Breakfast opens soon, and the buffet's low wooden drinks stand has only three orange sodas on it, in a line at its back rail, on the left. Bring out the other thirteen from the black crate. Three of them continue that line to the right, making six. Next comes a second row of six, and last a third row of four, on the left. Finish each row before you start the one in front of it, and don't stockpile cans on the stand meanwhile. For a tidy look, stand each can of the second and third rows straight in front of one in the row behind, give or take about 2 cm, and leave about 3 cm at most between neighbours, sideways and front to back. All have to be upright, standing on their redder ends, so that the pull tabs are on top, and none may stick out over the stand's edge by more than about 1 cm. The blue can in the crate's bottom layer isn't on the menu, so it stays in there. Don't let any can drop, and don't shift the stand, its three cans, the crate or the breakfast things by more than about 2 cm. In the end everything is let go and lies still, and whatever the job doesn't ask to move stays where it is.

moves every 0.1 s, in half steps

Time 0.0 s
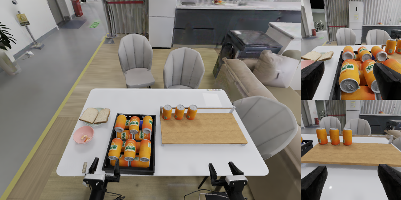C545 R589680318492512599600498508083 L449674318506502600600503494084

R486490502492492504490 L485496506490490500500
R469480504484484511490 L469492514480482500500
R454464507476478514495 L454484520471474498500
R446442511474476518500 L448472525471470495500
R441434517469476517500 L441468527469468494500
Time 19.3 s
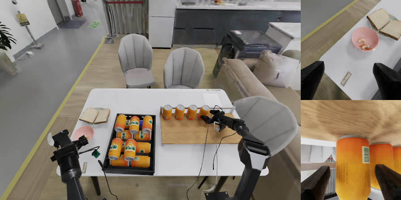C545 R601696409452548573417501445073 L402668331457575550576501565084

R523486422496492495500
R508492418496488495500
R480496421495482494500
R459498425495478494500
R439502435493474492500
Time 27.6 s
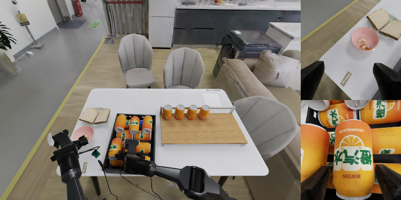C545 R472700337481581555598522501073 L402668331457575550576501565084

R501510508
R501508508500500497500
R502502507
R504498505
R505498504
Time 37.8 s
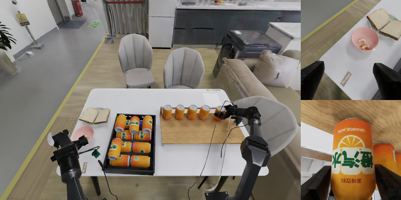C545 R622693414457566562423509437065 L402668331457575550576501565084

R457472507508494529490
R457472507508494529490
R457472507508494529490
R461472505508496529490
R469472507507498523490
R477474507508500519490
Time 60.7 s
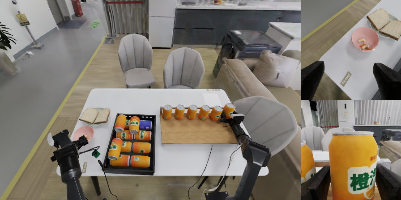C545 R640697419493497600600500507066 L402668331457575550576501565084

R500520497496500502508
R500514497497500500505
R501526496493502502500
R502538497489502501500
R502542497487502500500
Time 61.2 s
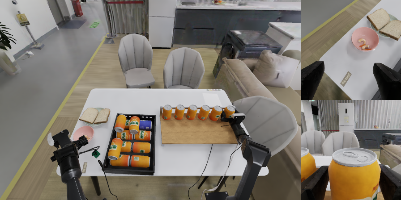C545 R640693419492492599600500508073 L402668331457575550576501565084

R504530475486502502500
R508516453486502502500
R509494433487502500500
R508476428490502497500
R498466425490502497500
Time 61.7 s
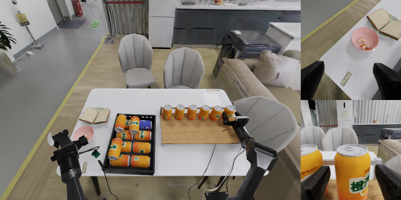C545 R641691409494499600600500506073 L402668331457575550576501565084

R485466428487500497500
R468472437482500497500
R455480447475500496500
R444490464471502495500
R433498479468500495500
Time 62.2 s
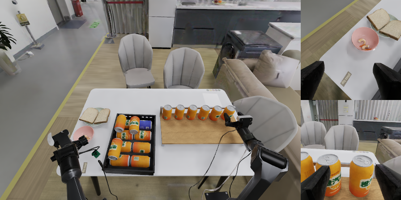C545 R633678398494508600600495506073 L402668331457575550576501565084

R426504494467502497507
R424508504467502497507
R428512515468504498505
R431514520470506500500
R437512532473508499500
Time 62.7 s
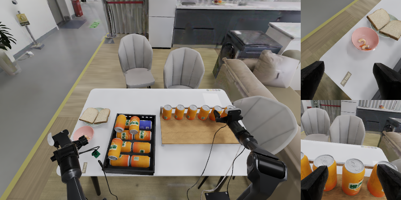C545 R615673400494523597599491508080 L402668331457575550576501565084

R442506539476508499500
R448506548479508501500
R450510552480508502500
R448516554482508501500
R447526555480508502500
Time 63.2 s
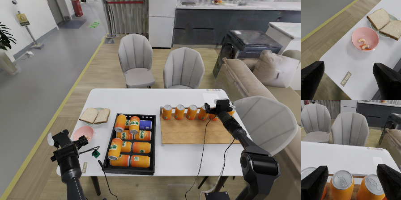C545 R601666410497530595599491506080 L402668331457575550576501565084

R447534552480508502500
R444534550482508504500
R440534545482506504500
R435532541483506502500
R433530534484504501500
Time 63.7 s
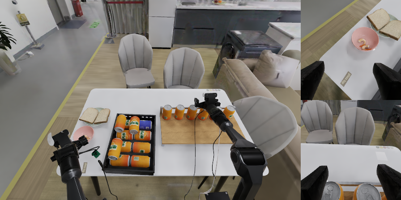C545 R587667419497536593600497504080 L402668331457575550576501565084

R431528527484504501500
R429526516484504501500
R429526510484504501500
R430524502484504501500
R430522496484504501500
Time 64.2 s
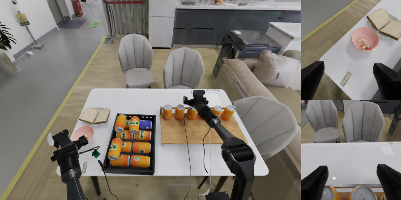C545 R569667421494541591600504504080 L402668331457575550576501565084

R431520487484504501500
R432520483484504501500
R434520477486504502500
R436520475486504502500
R437520474486504499500
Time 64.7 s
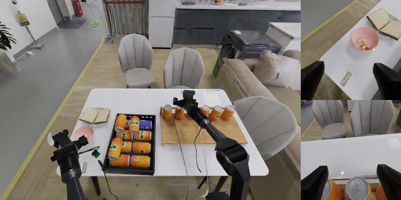C545 R551667416490547588599513504080 L402668331457575550576501565084

R438518472486504499500
R438522472486504499500
R438526472486504499500
R440528473487502497500
R440530473487502497500
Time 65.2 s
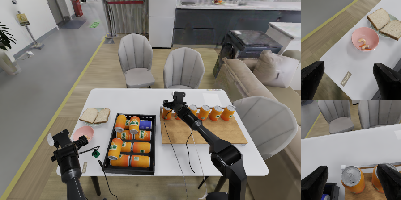C545 R534667409485552584598521504080 L402668331457575550576501565084

R441530472487502497500
R440532473488502499500
R440534473490502497500
R440534473490504497500
R442536473488504496500
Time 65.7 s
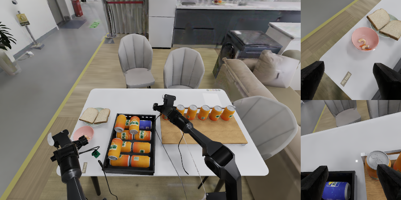C545 R518670402479556580596529504080 L402668331457575550576501565084

R442536473491502495500
R444538474491502495500
R444538474491502495500
R445538473491502495500
R446538471492502494500
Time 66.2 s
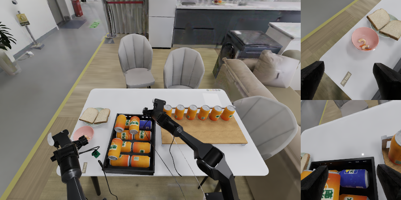C545 R502675395474560575593536503080 L402668331457575550576501565084

R448540472492502494500
R448540472492502494500
R451540472493504492500
R458538473495504494500
R476530482497504490500
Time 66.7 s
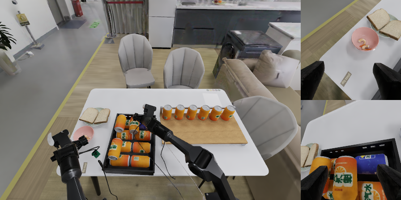C545 R487681387469564570591542502080 L402668331457575550576501565084

R484526488500504490500
R490522490500504490500
R495520494500504490500
R500518497501504488500
R502518497503504487500
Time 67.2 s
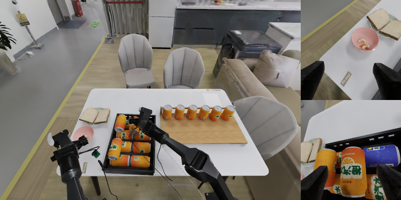C545 R481684384467565568590544502080 L402668331457575550576501565084

R504516498503504487500
R506516499503504487500
R507514501503504487500
R507514501503504487500
R510512500503504487500
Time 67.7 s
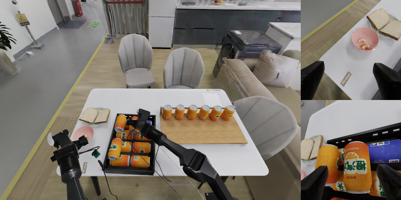C545 R478686382466566567589545501080 L402668331457575550576501565084

R515510504504504485500
R518508506504506485500
R521508509507506485500
R521508509507504485500
R521508509507504485500
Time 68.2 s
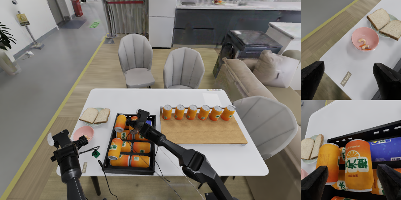C545 R477686381466566567589545500080 L402668331457575550576501565084

R521508509507504485500
R519508508505504486500
R515508507503502490500
R510506503501502493500
R506504502
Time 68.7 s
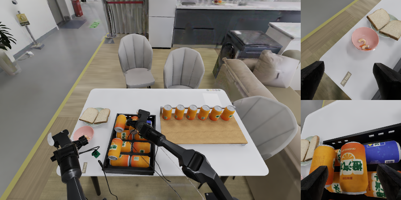C545 R480687382471566569591540500080 L402668331457575550576501565084

hold
hold
R499494502
R499494502
R499494502
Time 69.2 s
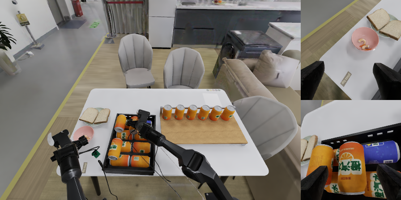C545 R480687382472567569592539500080 L402668331457575550576501565084

hold
hold
hold
hold
R494520505
R487538510500500497500
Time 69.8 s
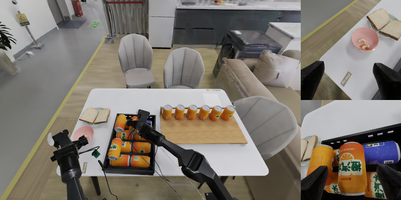C545 R479688383472567569592539500080 L402668331457575550576501565084

R481548511
R480546512
R481536511
R480526510
R482516507
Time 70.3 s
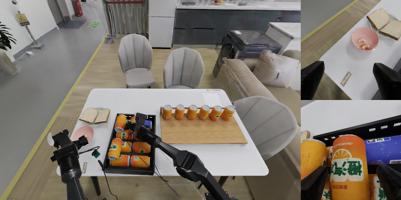C545 R477698385473568568593537500080 L402668331457575550576501565084

R485512506
R486510505
R489506504
R490502503
R493498502
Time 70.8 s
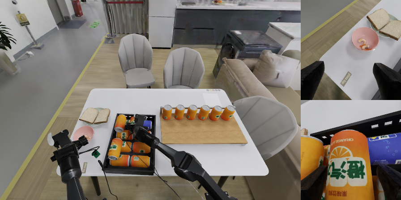C545 R475702386473568568593537500080 L402668331457575550576501565084

R494492501502500504493
R496490499502500504493
R496488499
R497490500
R497490500
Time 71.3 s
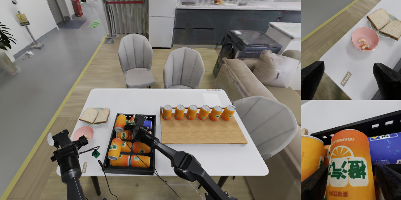C545 R475702386473568568593537500074 L402668331457575550576501565084

R497492500
R497492500500498503460
R497492500500498503460
R503498500498500499460
R500496500500500500460
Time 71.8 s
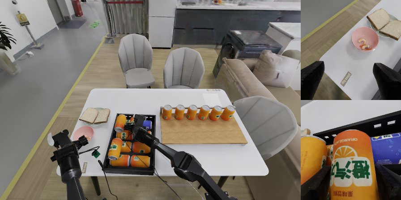C545 R474702386472567569592538500065 L402668331457575550576501565084

R500496500500500500460
R504478501502500501490
R507458501502500504490
R512438501505502506490
R518418503507502508490
R519400508509502512490
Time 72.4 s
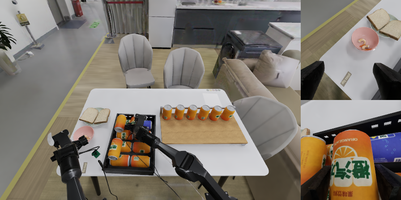C545 R475699384472568568593538500065 L402668331457575550576501565084

R520388510512502514490
R520386510513502515490
R521392509515502514490
R514420508511502511490
R505444509510502510490
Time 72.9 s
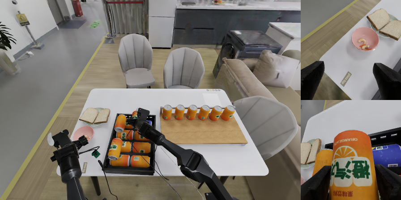C545 R478685385470564570590543500065 L402668331457575550576501565084

R503460510509502507490
R501466511508500506490
R500464510508500506490
R500460510508500506490
R498464509508500506490
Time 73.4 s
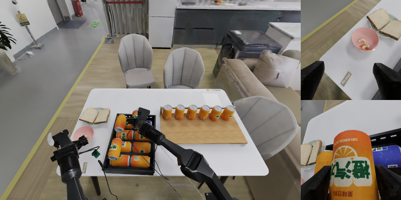C545 R479683385470564571590543500065 L402668331457575550576501565084

R499470507506500505490
R499480504
R498488503
R499494502
hold
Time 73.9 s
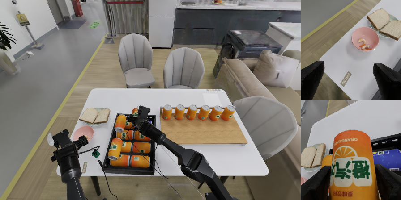C545 R479680386469561573589545500065 L402668331457575550576501565084

hold
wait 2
R522502497493504502490
R545502497485510503490
R569502495477516507490
R581506494471522511490
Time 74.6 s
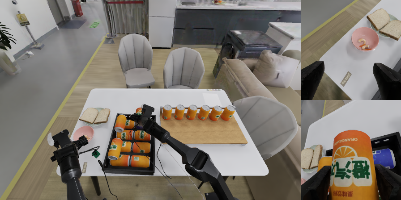C545 R486678386471565570588547494065 L402668331457575550576501565084

R589512490469524511490
R588520487467526510490
R587524486466526511490
R585528485466528511490
R585530485465528513490
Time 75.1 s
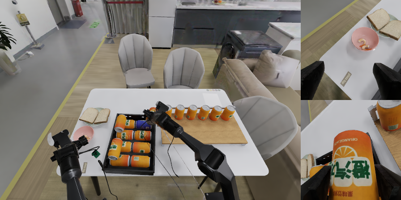C545 R505676385477574563581551470065 L402668331457575550576501565084

R585534485465528513490
R584536487466530514490
R583538488465532516490
R581540490465534519490
R581540490465534519490
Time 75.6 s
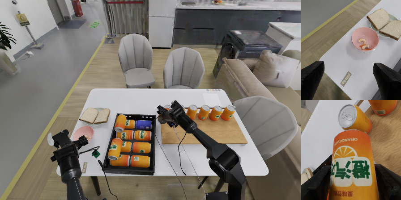C545 R523675386481581556566553447065 L402668331457575550576501565084

R579540490467534520490
R579540490466534521490
R577542489466534524490
R575544488466536524490
R573544484468536525490
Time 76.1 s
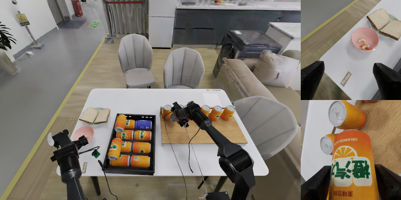C545 R542674387482584551543553427065 L402668331457575550576501565084

R570544481466536527490
R569544480465536529490
R567544479467536530490
R566544477468538531490
R566546477467538533490
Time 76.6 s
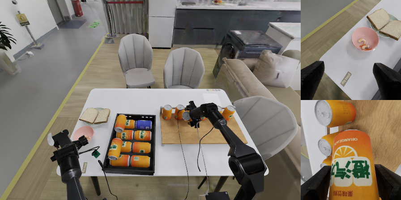C545 R561674386481586547514550414065 L402668331457575550576501565084

R563546481467538535490
R562546482469538537490
R561546484471540538490
R558546487472540539490
R557544491473538542490
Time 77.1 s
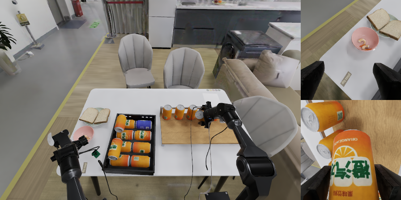C545 R580673385480586547481544412065 L402668331457575550576501565084

R556544496474538543490
R554546499477536543490
R552546505479536544490
R551550506479534544490
R550552511480534545490
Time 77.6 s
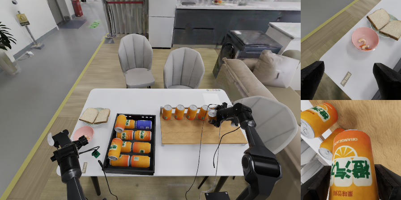C545 R598673387480584550452536420065 L402668331457575550576501565084

R550548514482532547490
R551544516486532547490
R549542515489530547490
R549542515489530547490
R548542517492530547490
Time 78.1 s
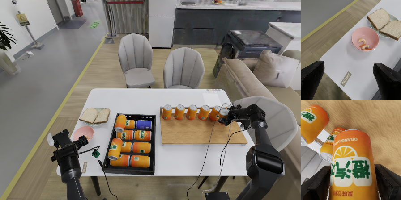C545 R616675389480581555430528434065 L402668331457575550576501565084

R548540517493528548490
R548540517496528548490
R549540518499526547490
R548544520499526547490
R548546522502526547490
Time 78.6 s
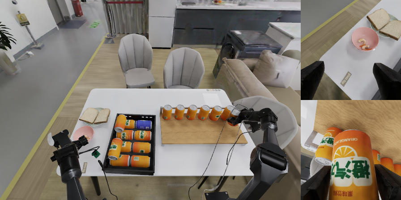C545 R633679391482578560415518450065 L402668331457575550576501565084

R538552527503524545490
R525556530503520542490
R509550527503516538490
R492550527503510535490
R483546525504506534490
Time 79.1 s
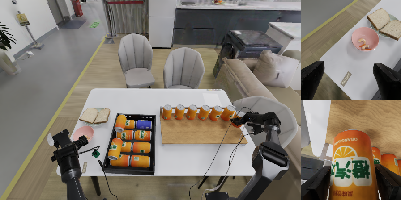C545 R643685394484575564409513461065 L402668331457575550576501565084

R477546523503504532490
R474544520501502531490
R473540515501502531490
R470538512501502531490
R469538511501502528490
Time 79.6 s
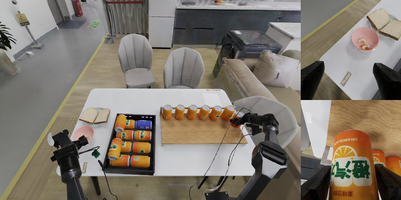C545 R644689396484574565408512463065 L402668331457575550576501565084

R467540510500500530490
R465544509500500530490
R463540509500500530490
R464534507500500530490
R464528507500500530490
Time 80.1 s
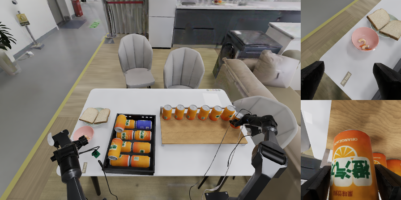C545 R645692396484574565408513463065 L402668331457575550576501565084

R463526509500500530490
R463526509500500530490
R463526509500500530490
R465520506499500527490
R469510504501500521490
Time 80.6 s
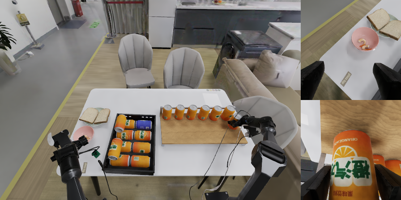C545 R643696396479574564407505464065 L402668331457575550576501565084

R476498504502500517490
R484492505503500510490
R489494504
R496496502
hold
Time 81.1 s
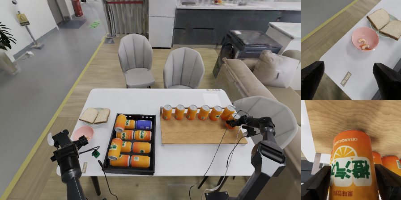C545 R640695397476572565407501464065 L402668331457575550576501565084

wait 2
R502506501
R502514501
R502518501
R501522498
R503518500501500498519
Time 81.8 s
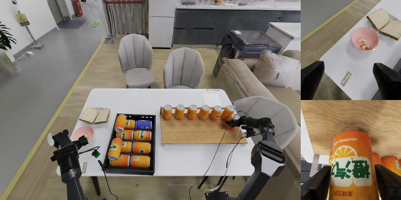C545 R640697397474572565407500464066 L402668331457575550576501565084

R504512501501500498519
R504508501500500497515
R505514496
R505516496
R505516494
R504516495
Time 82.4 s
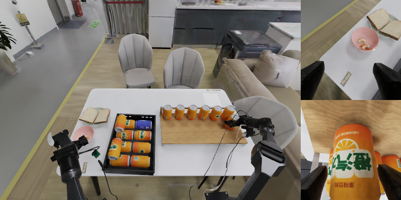C545 R640696397475571566407500464082 L402668331457575550576501565084

R508482481498498496500
R509448469501496496500
R494416488509488489500
R477398510512482484500
R460410532515478481500
